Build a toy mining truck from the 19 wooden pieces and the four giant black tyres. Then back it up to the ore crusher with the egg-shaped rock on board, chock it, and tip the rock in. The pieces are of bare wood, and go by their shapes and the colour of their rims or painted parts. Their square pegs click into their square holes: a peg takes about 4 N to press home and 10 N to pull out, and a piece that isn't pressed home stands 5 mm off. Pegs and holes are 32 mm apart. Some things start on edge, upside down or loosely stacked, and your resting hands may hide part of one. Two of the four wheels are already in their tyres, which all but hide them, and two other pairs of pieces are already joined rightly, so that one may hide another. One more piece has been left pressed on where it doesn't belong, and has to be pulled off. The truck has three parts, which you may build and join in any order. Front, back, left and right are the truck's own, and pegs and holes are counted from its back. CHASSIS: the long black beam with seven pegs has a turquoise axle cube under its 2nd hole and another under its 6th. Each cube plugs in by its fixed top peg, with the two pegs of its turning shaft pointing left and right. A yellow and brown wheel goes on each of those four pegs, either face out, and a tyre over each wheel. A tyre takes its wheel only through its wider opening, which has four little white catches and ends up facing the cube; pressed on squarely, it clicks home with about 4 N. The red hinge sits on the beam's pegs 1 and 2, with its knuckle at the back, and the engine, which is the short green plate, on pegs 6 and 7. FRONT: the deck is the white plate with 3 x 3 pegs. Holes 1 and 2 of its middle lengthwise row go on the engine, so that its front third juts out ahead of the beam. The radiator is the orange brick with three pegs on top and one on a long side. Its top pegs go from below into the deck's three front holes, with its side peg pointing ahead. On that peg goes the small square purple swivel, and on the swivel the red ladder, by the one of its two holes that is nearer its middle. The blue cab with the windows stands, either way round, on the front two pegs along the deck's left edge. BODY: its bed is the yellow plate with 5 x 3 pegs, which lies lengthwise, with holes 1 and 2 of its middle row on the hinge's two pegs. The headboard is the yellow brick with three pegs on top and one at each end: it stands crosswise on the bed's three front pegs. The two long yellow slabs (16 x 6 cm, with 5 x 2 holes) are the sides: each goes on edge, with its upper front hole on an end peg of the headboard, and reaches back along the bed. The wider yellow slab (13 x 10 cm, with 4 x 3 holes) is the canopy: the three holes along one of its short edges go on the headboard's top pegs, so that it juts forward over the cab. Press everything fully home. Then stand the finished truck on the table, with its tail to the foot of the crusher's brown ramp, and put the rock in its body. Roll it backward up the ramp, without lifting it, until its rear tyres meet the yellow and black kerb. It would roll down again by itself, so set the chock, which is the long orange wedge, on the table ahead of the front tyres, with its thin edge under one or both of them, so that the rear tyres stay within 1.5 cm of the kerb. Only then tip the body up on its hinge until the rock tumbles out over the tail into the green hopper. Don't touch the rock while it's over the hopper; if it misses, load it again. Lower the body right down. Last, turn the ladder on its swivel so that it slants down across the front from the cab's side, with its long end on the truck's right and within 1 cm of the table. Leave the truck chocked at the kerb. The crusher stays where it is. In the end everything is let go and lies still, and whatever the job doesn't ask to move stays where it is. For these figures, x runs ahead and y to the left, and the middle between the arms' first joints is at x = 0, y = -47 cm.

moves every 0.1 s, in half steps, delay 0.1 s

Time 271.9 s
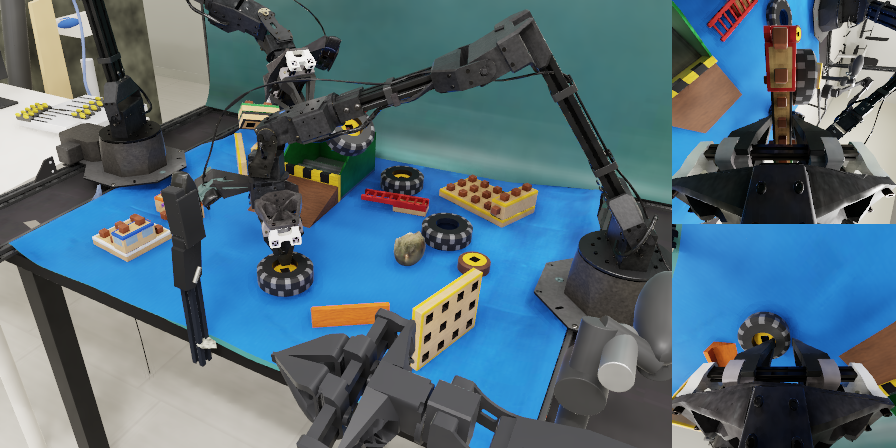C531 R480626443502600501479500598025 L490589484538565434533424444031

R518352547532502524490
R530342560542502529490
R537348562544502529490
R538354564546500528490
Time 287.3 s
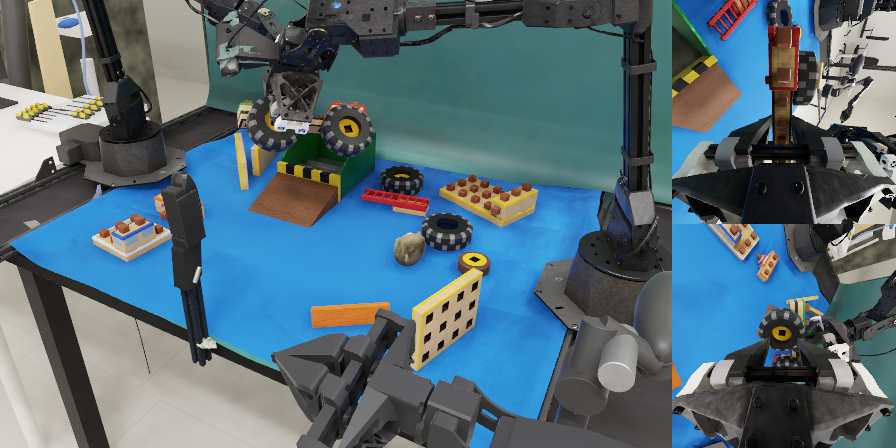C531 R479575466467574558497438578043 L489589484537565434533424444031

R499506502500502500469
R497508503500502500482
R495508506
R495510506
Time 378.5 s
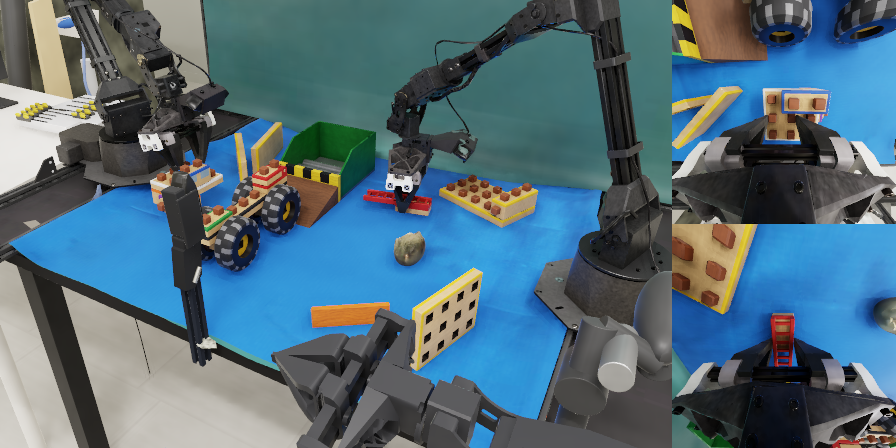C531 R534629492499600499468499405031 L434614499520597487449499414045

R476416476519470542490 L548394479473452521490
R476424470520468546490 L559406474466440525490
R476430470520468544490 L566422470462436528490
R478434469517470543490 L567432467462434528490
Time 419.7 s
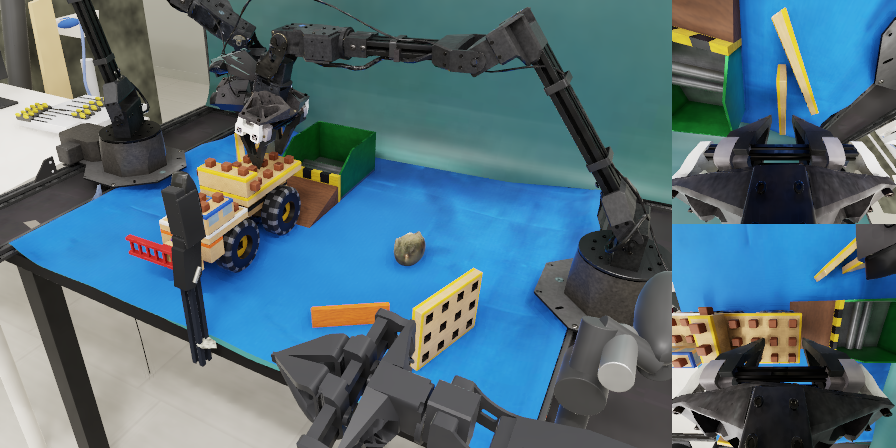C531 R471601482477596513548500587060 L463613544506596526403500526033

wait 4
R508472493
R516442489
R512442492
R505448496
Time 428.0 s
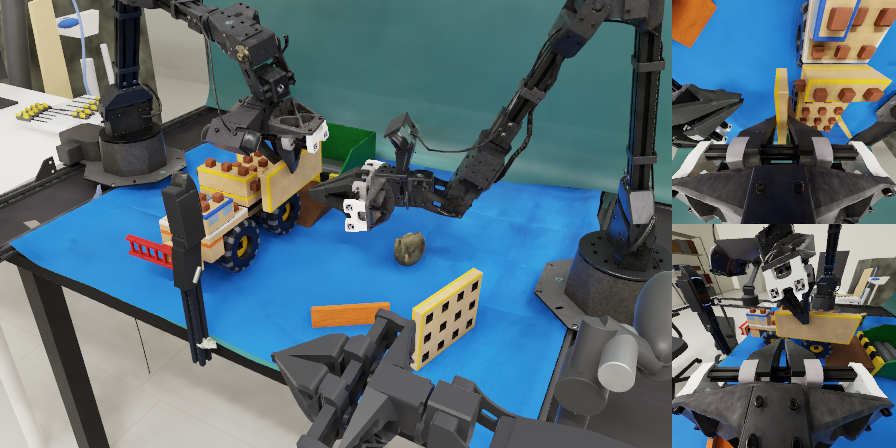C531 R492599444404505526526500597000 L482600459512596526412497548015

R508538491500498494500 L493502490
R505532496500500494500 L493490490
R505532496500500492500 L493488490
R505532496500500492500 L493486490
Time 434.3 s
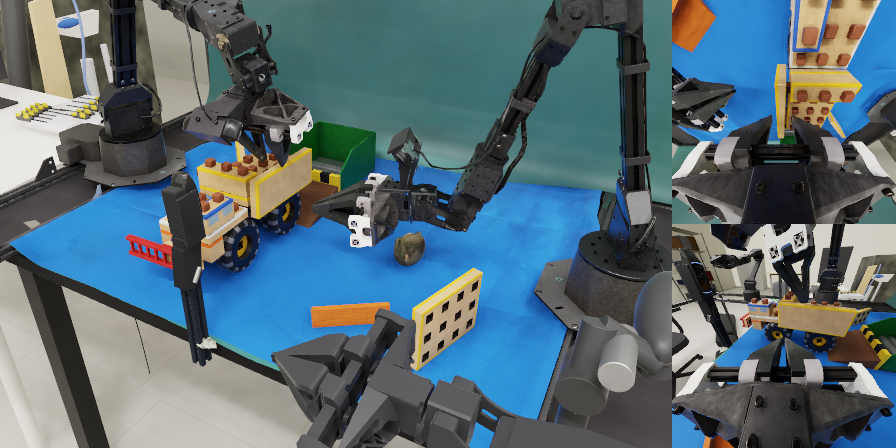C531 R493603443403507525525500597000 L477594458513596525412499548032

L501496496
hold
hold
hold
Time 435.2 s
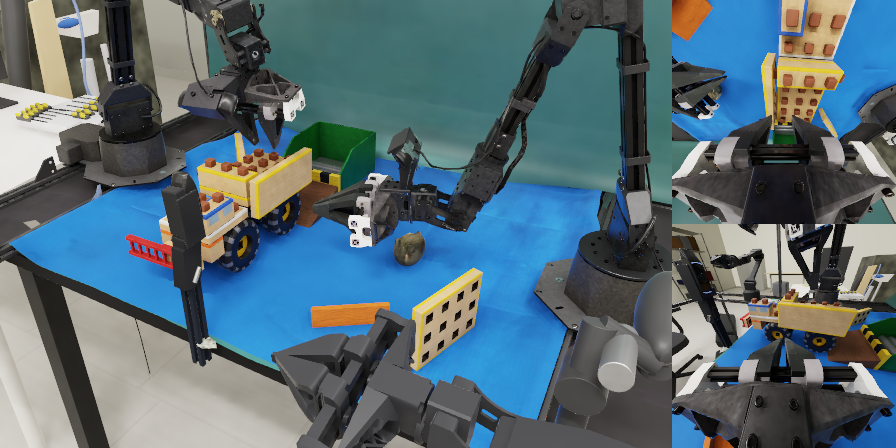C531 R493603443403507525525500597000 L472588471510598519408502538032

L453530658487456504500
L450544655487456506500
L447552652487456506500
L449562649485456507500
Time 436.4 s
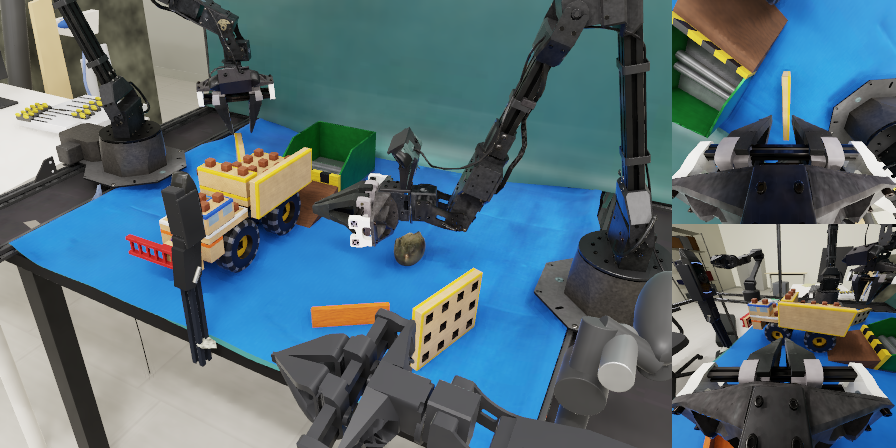C531 R493603443403507525525500597000 L454610529504600501402504482032

L487524504499496511500
L487522506501496510500
L487522506501498510500
L489516505500498506500
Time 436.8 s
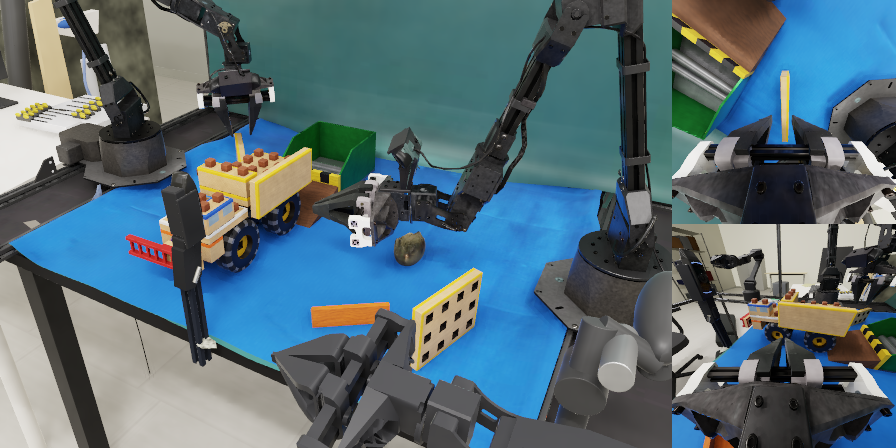C531 R493603443403507525525500597000 L453611529501600501402502482032

L492508502
L496506501
hold
hold
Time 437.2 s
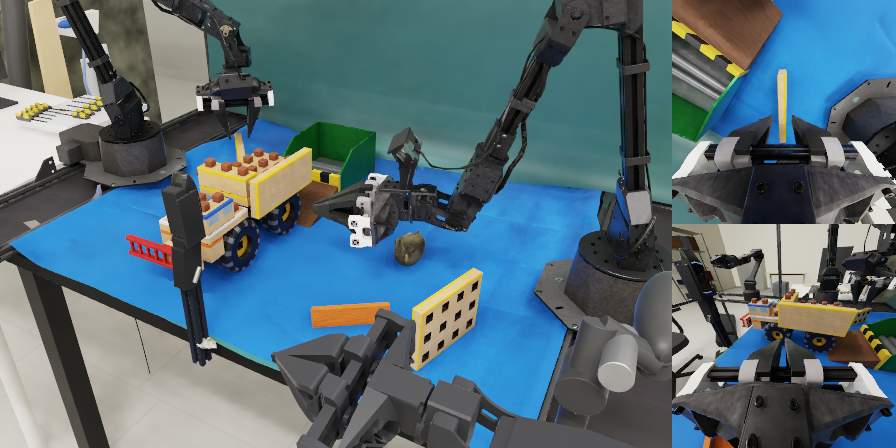C531 R493603443403507525525500597000 L452612530500600500402500481032

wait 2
L500512500
L502524499
L502534499
L502532499
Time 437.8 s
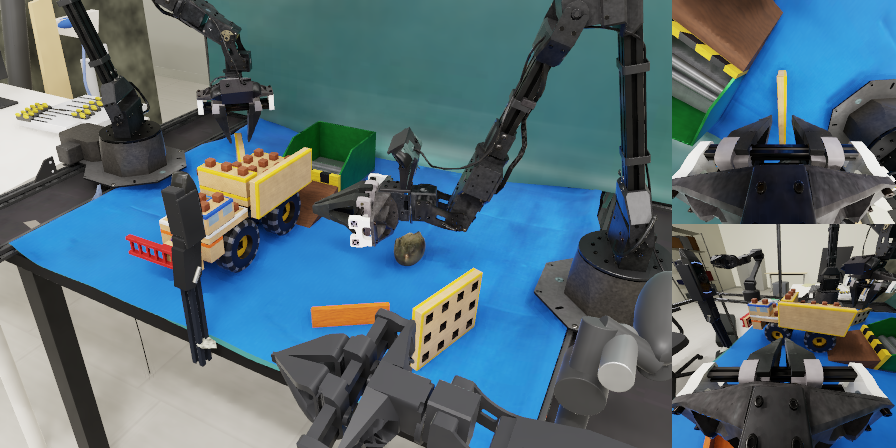C531 R493603443403507525525500597000 L452616530500600500402500481032

L500528500
L500516500
L500514500
L500514500
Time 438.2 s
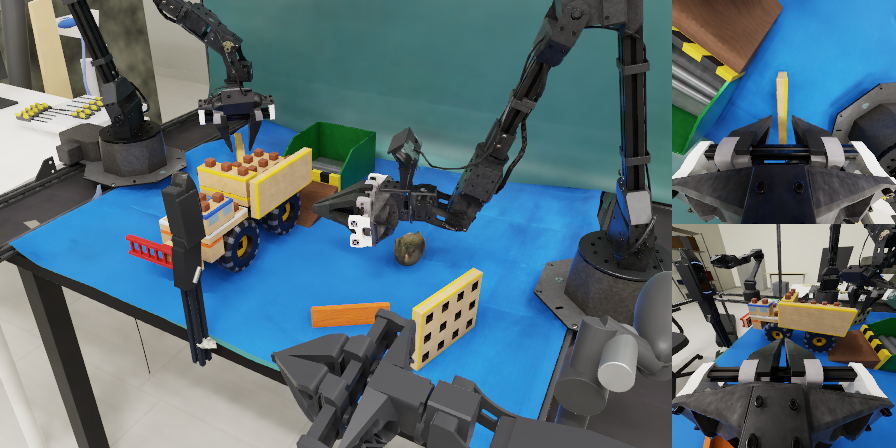C531 R493603443403507525525500597000 L452620530500600500402500481032

L500516500
L498516501
L498514501
L500514500
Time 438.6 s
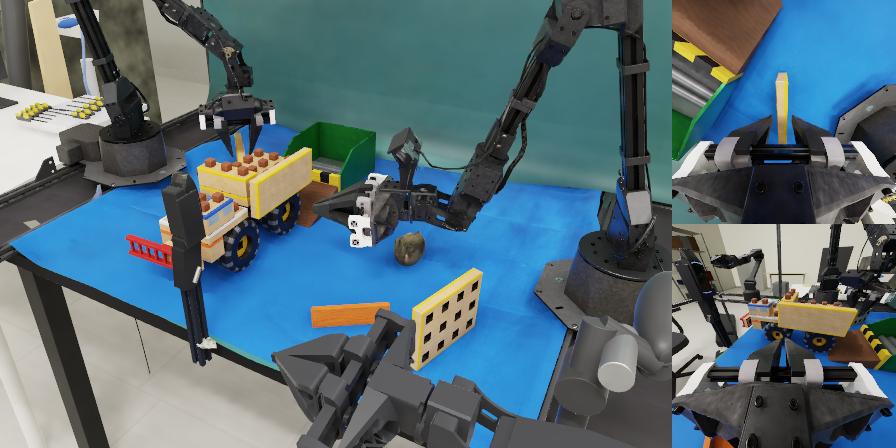C531 R493603443403507525525500597000 L452622530500600500402500481032

L500508500
hold
hold
hold
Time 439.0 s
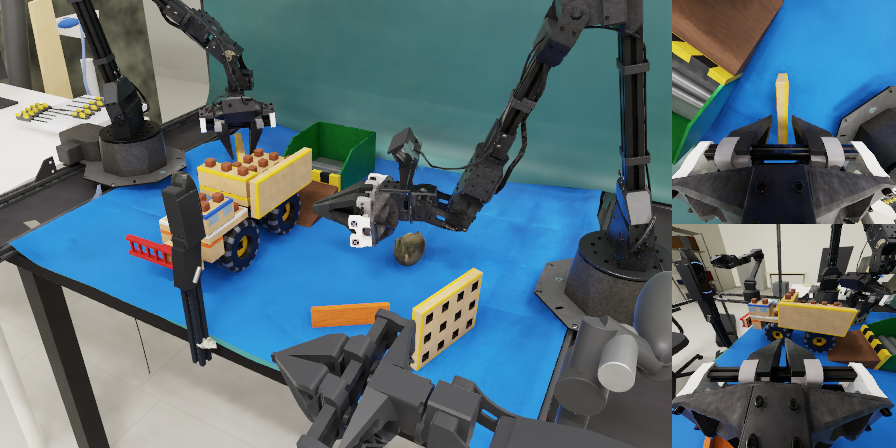C531 R493603443403507525525500597000 L453624530500600500402500481032

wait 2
L500500500502500499469
L498500501500500500469
L500500500500502500482
L500500500500500500486
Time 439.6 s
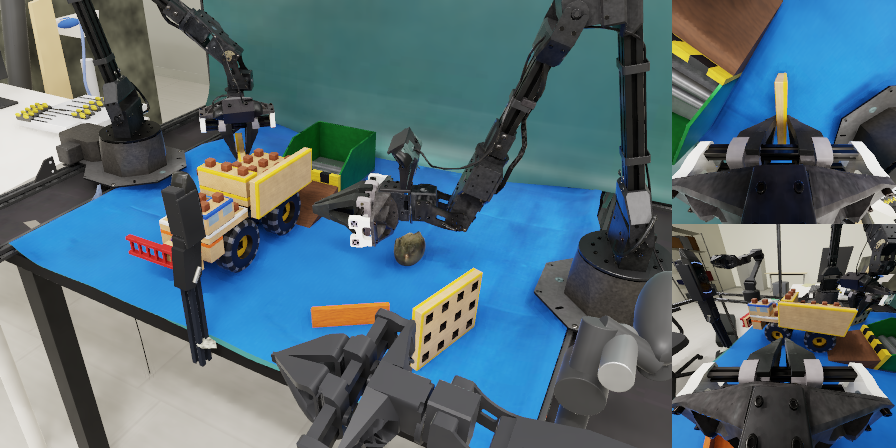C531 R493603443403507525525500597000 L452624530500600501402500481015

L500500500500500500486
L500500500500500500486
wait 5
L501470496
L500442494500502500490
L500432446499520498490
L499438400499538496490
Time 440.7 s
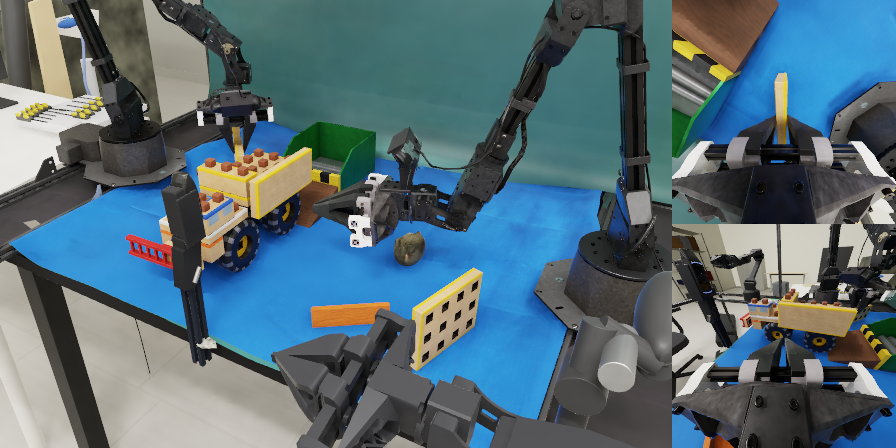C531 R493603443403507525525500597000 L451617528498600501401498483015

L497448365499550496490
L495452357499552496490
L493452358499552496490
L492454356499550496490
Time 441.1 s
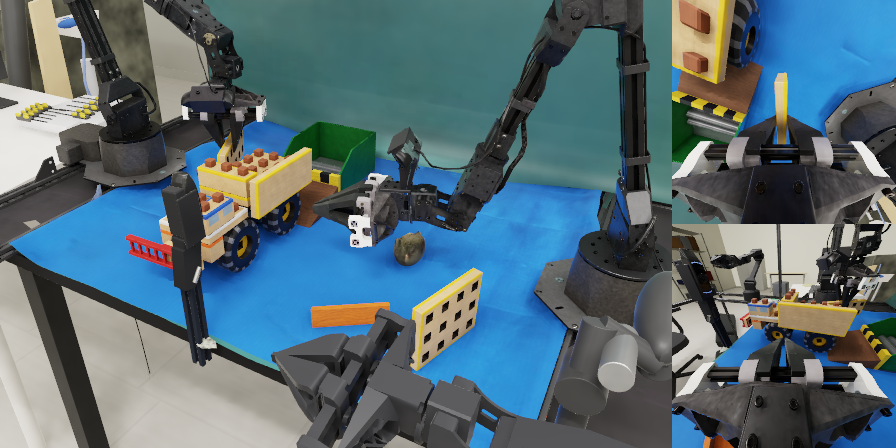C531 R493603443403507525525500597000 L449610505500600501401499516015

L491454359499550496490
L492454356499552496490
L495462385499540498490
L497470413499530498490
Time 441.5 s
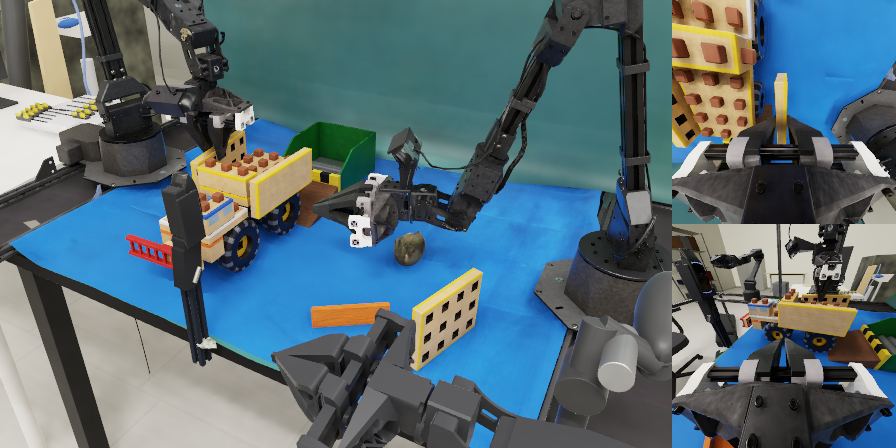C531 R493603443403507525525500597000 L447604482500600501410500544015

L503480453497516497490
L503486476497506497490
L504488486
L505488488
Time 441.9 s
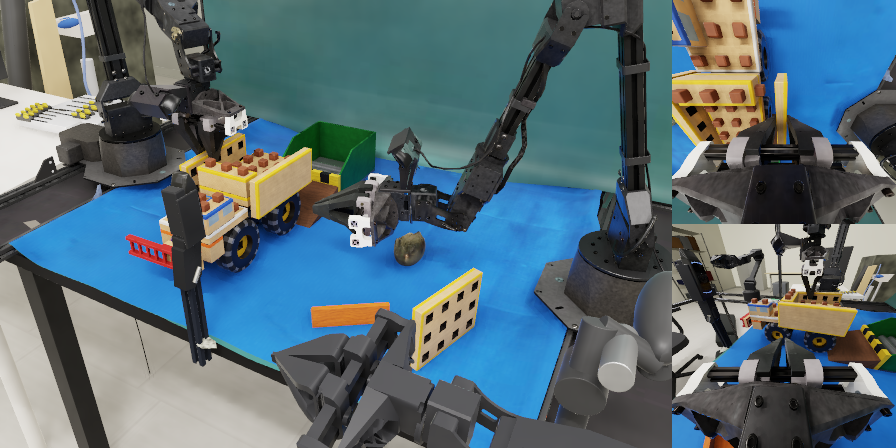C531 R493603443403507525525500597000 L447602477500600501413500549015

L503488489
L503490489
L503492491
L503494495
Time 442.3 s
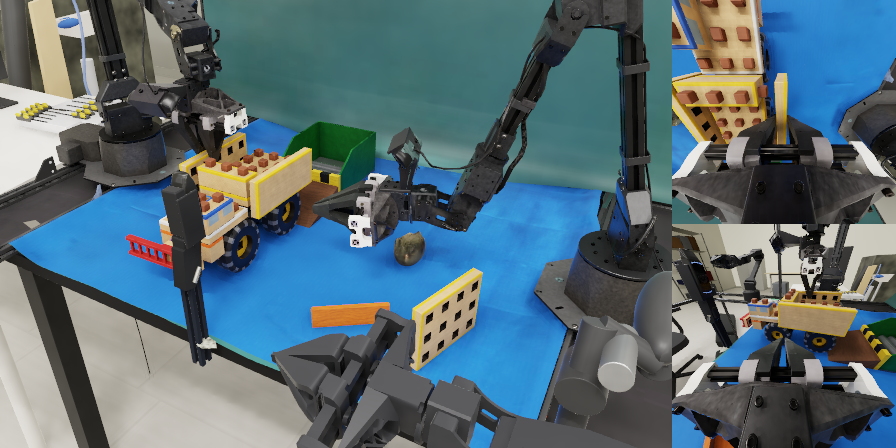C531 R493603443403507525525500597000 L448601476501600500413501550015

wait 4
L502500501
L505500503
L504500501
L506500500
L506500500
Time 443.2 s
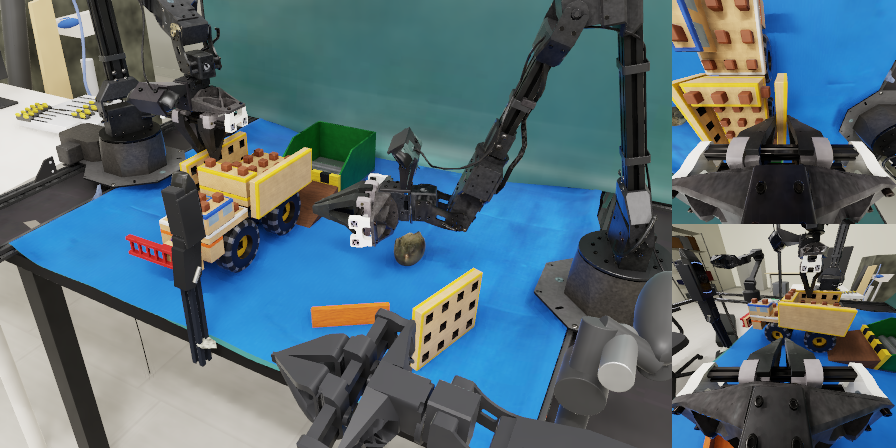C531 R493603443403507525525500597000 L448601476501600500413501550015

L506500500
L506500500
L506500500
L507500502
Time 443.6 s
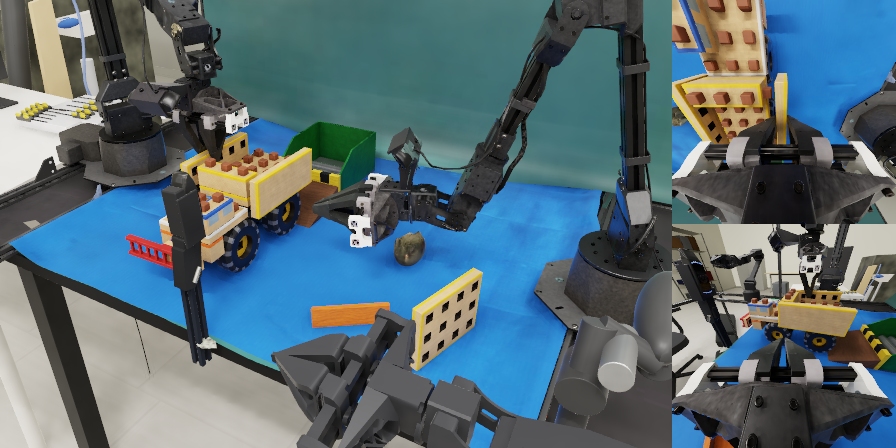C531 R493603443403507525525500597000 L448601475501600500413501550015

L507500502
L505500503
L505500503
L505500503
L504500505
L504500505
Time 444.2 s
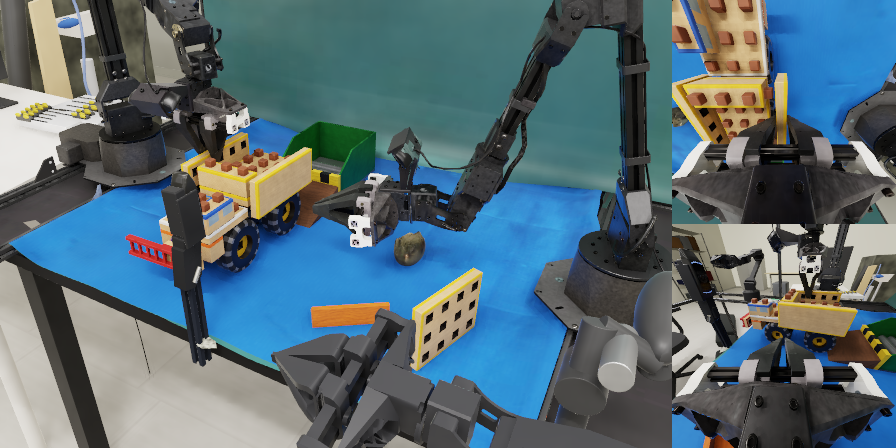C531 R493603443403507525525500597000 L449601475501600500413501550015

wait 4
L502500499
L504500499
L504500499
L505500496
L505502496
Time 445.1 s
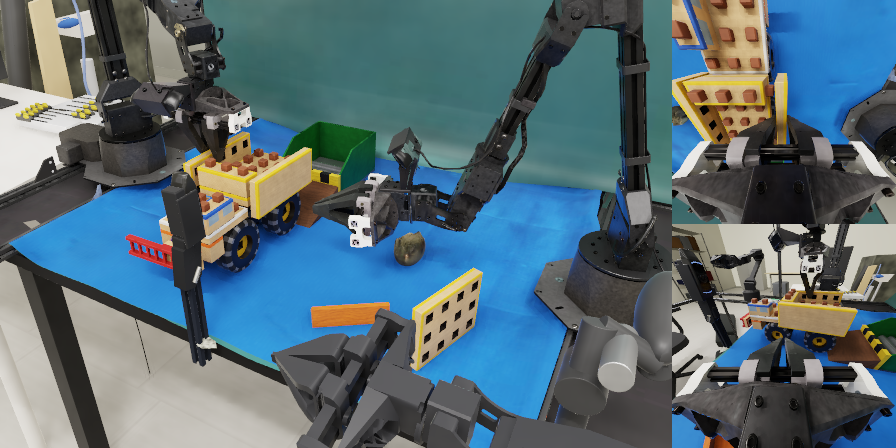C531 R493603443403507525525500597000 L450601475501600500413501550015

L505502496
L505500496
L505500496
L507500496
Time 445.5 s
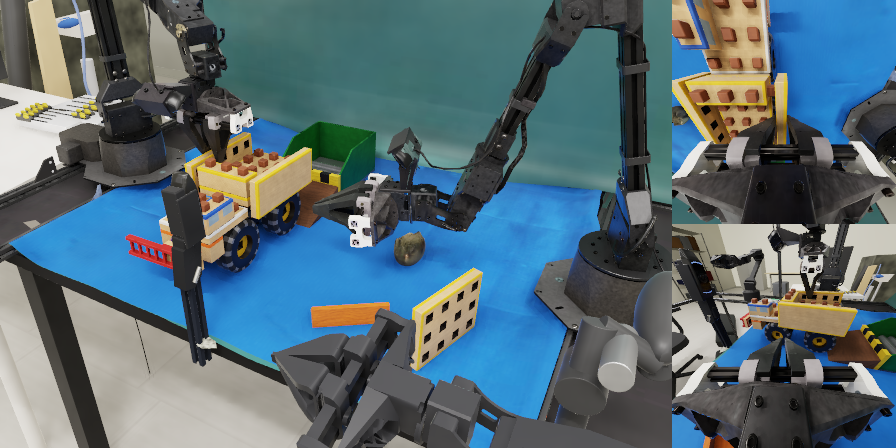C531 R493603443403507525525500597000 L450601475501600500413501550015

L509500495
L507502496
L503500497
hold
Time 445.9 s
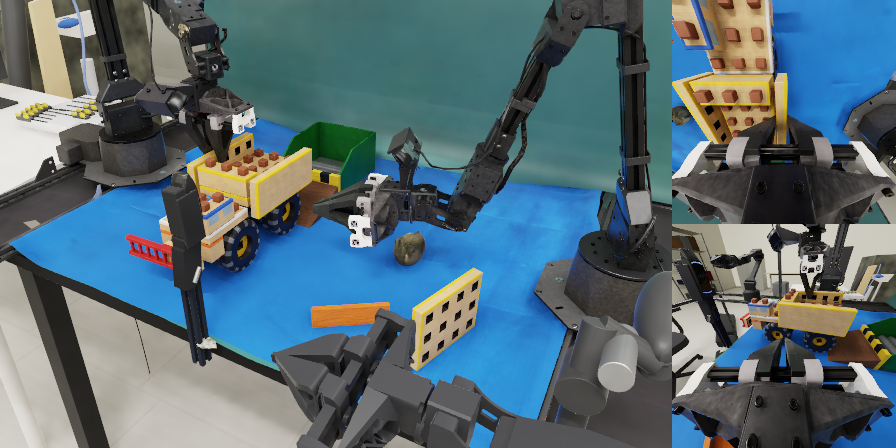C531 R493603443403507525525500597000 L451601475501600500413501550015

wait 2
L501502498500498500518
L501500498500498500518
L500500500500498500514
hold
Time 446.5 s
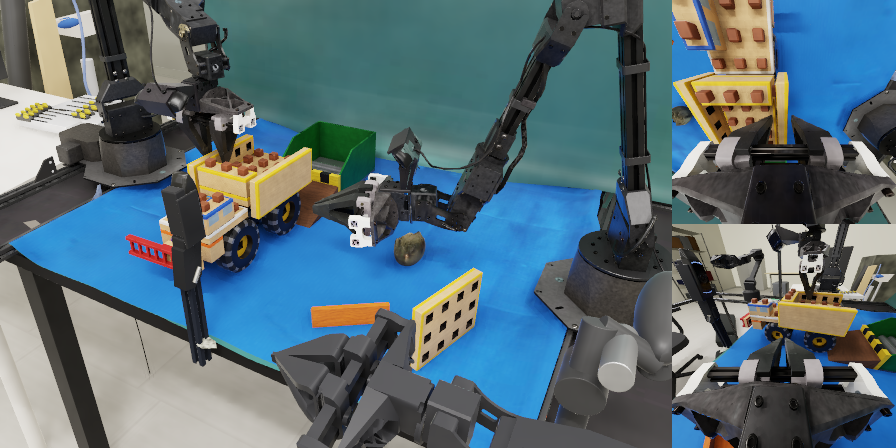C531 R493603443403507525525500597000 L451601474501600500413501550032

hold
hold
hold
hold
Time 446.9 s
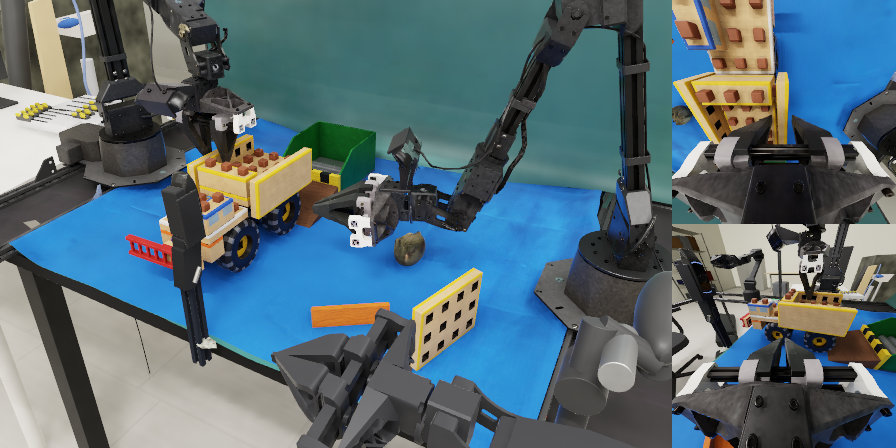C531 R493603443403507525525500597000 L451601474501600500413501549032

hold
L498470501
L498440501498502501500
L498446501
L500468500
L502486499
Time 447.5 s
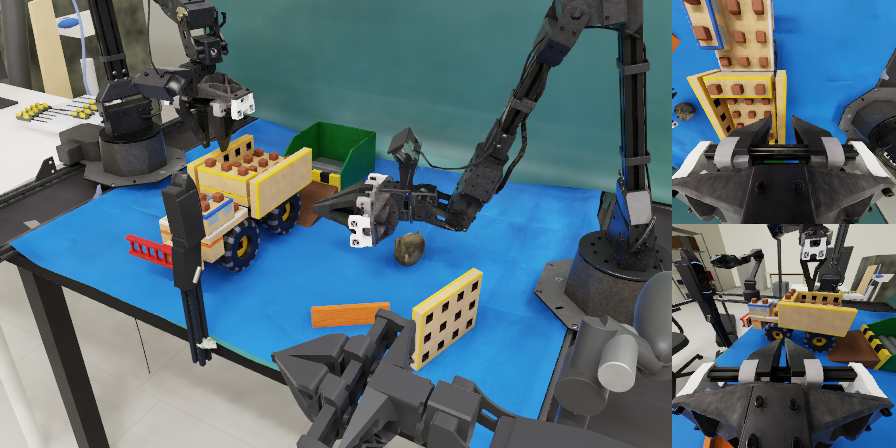C531 R493603443403507525525500597000 L451594475500600501413500549032

L502490499
L501490498
L501492498
L501494498
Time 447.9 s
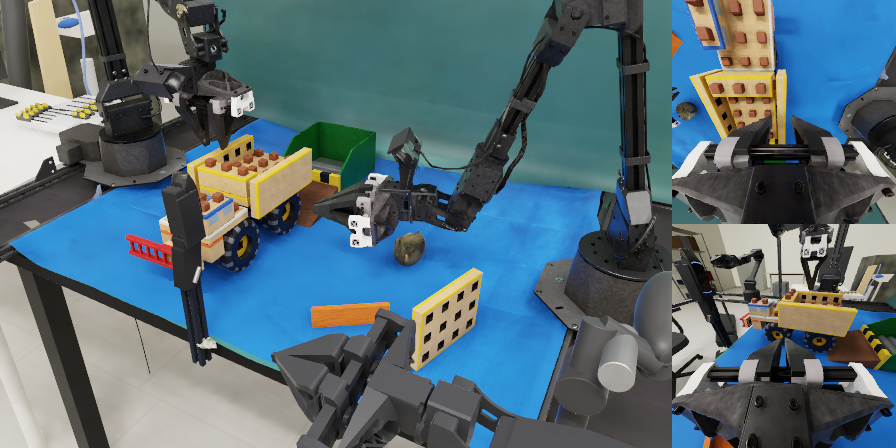C531 R493603443403507525525500597000 L451594475501600500413501549032

hold
hold
hold
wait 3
R492498500 L485496513489490491469
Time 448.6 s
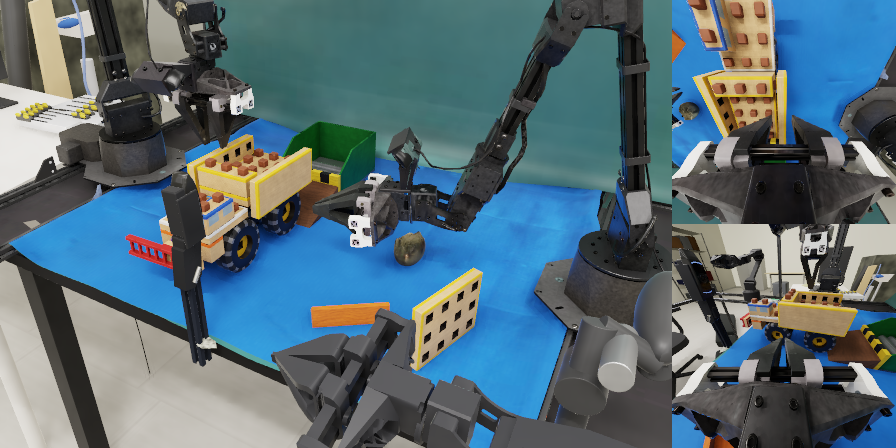C531 R493603443403507525525500597000 L451593474501600499413501550032

R486494502 L471490523475480480469
R475490506499502498500 L463492522453464468482
R469488507 L462500513437454465500
R464484507501500498500 L466506504426452468500
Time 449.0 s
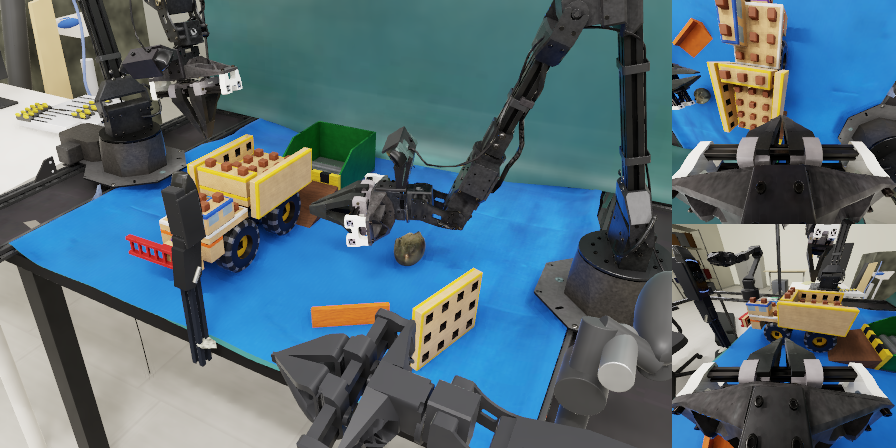C531 R490604444404510526526500597000 L446590478525592471408532522000

R464480507 L466512498420454472500
R464478507 L468516491417456481500
R462476507501500502500 L469520488415460488500
R462478507500500500500 L472528483415464501500
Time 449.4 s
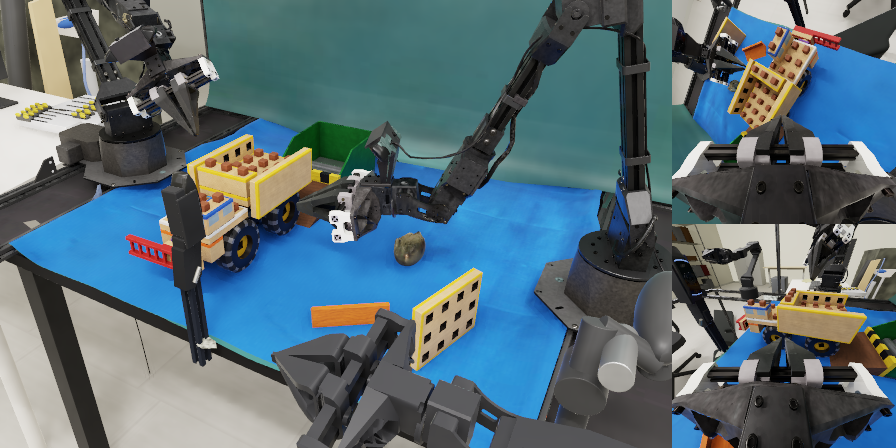C531 R485603445404512526526500597000 L442589477547567443413544478000

R462480507499500498500 L471534480413470509500
R462480505 L481544470421474522500
R462478505 L489548464428476532500
R470482503502500499500 L501550460457486530500
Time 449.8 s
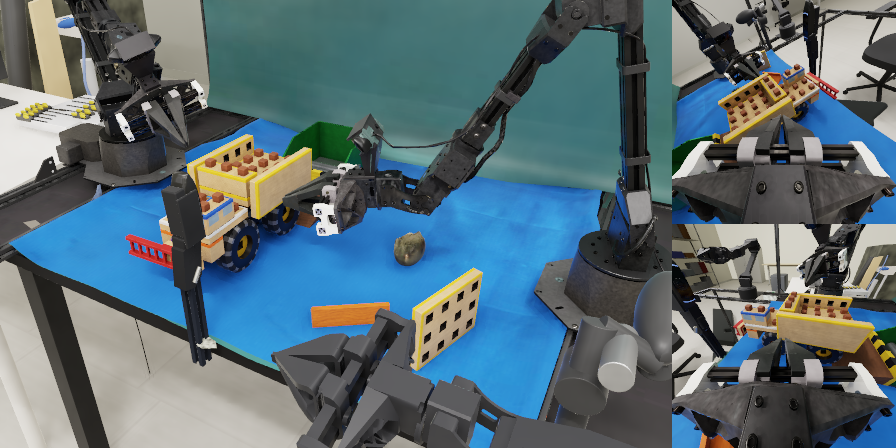C531 R480601446404514526526500597000 L440593472556536425417513445000

R476486503 L507548462482492522500
R484488501 L503538476498498513500
R488488502 L498522486500502506500
R489490499 L496512493
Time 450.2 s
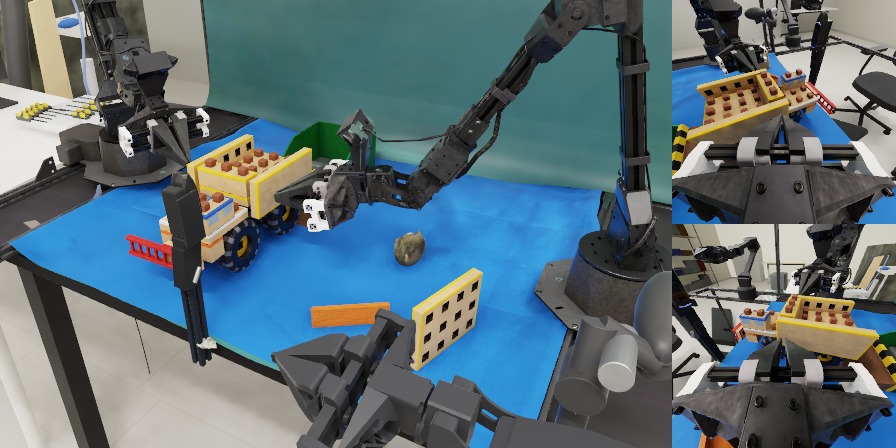C531 R478600447405515526526499596000 L441598467556534424419501441000

R489490499 L495510497
R491490498 L495510497
R491490498 L497510497
R494492500 L498508499
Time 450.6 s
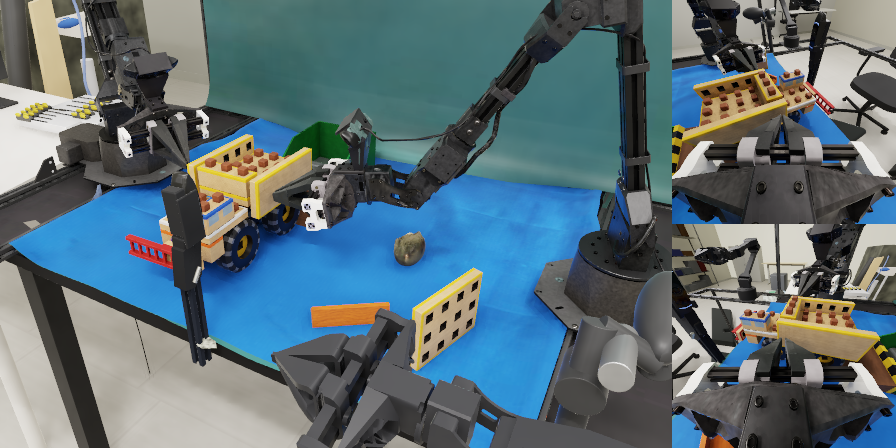C531 R477600446405514526526499597000 L441599467555534424419500442000

R496494501 L498504499
hold
hold
hold
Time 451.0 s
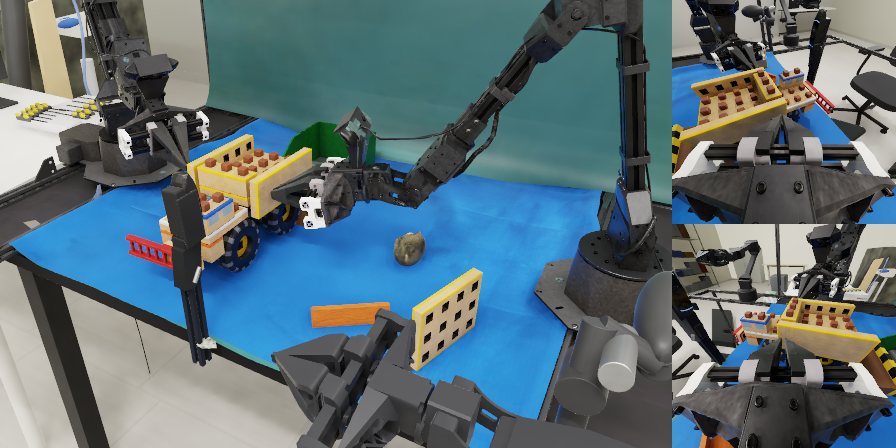C531 R477599447404514526526499597000 L441599467554535424418500442000

hold
R494500502 L503504497
R489504505 L508506493
R491504505 L508506493
R489504505 L510504493
R488504508 L512502492
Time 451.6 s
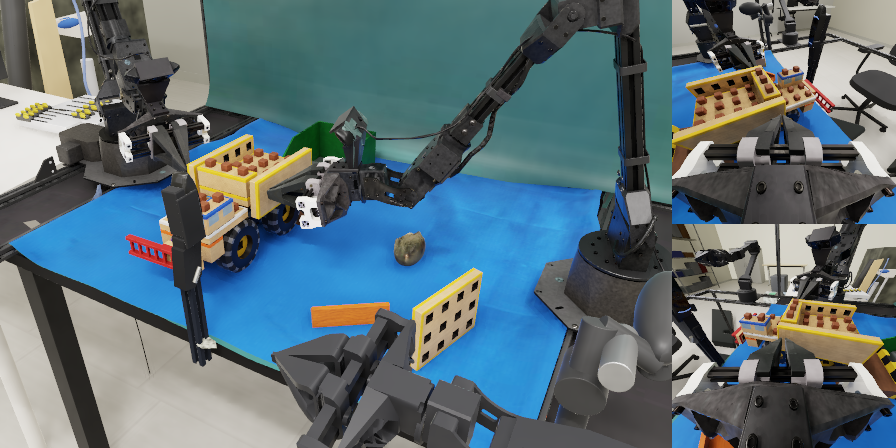C531 R475599447404514526526499597000 L441601466554535423418500443000

R490504507 L513500494
R495504504 L510498497
R497500505 L506498500
R499500504 L504496501
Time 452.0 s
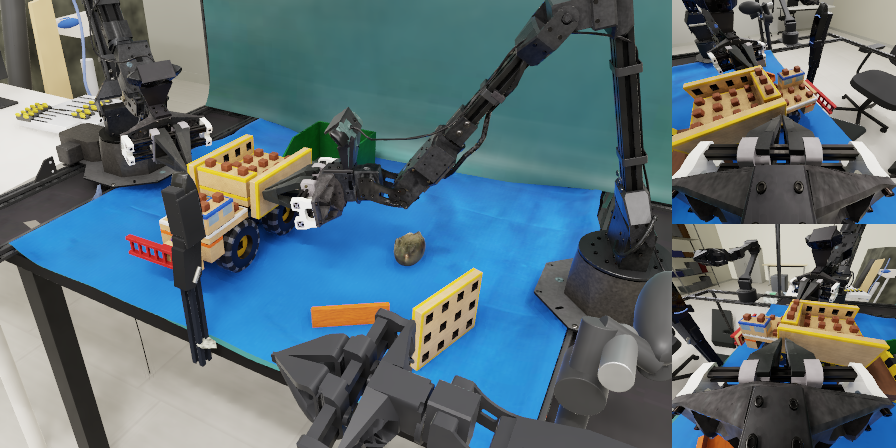C531 R474600447404514526526499597000 L442601465554535423418500443000

L504496501
L504496501
L504498501
hold
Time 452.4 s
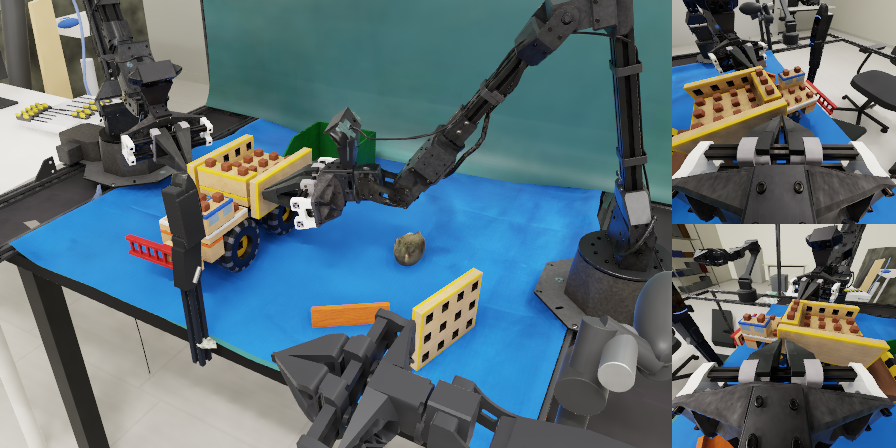C531 R473600447404514526526499597000 L442601465554535423418500443000

R499500504 L504498499
R498498507 L504498499
R498498507 L506496498
R496498507 L508496498500498500500
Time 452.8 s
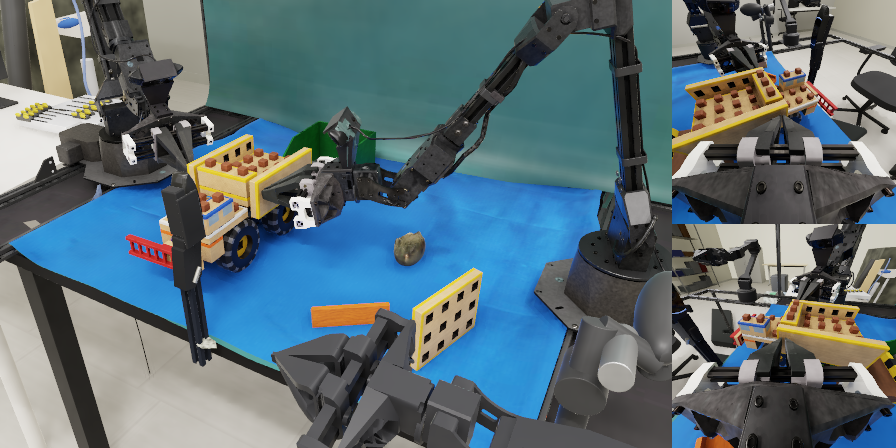C531 R473600447404514525525498597000 L443600464554535423418500443000

R495496510499502502500 L510496497
R495494512 L511494497498496499500
R493492512 L513490494
R492490515 L515488495
